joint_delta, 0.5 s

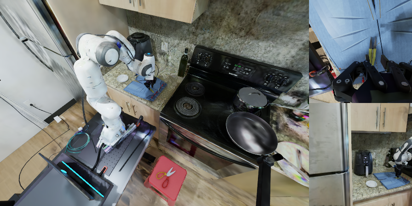R joints -11 2 1 -144 -2 147 102, 459 -85 47, 0 0 -100, 92 -39 0, 36. Camera -260 -488 881, 54 27 -80, 44 -90 -1

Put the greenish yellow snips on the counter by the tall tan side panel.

R500517499489495528502501
